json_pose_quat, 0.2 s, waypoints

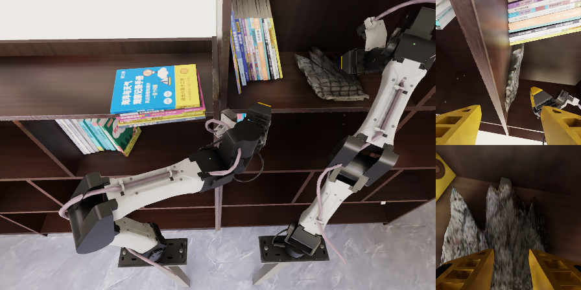R 436 -386 88, 79 14 -59, 20 -98 3, 31. L 275 -114 30, 86 -49 -14, 15 -2 99, 52. Camera -166 19 549, 56 -1 -83, -3 -100 0
{"right": {"position": [0.436, -0.386, 0.088], "rotation": [0.031, -0.887, -0.097, -0.450], "gripper": 0.031}, "left": {"position": [0.275, -0.114, 0.030], "rotation": [0.576, 0.641, 0.399, 0.313], "gripper": 0.052}}

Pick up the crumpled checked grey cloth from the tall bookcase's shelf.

{"right": {"position": [0.443, -0.376, 0.074], "rotation": [0.059, -0.891, -0.102, -0.438], "gripper": 0.030}, "left": {"position": [0.276, -0.118, 0.024], "rotation": [0.568, 0.650, 0.392, 0.318], "gripper": 0.051}}
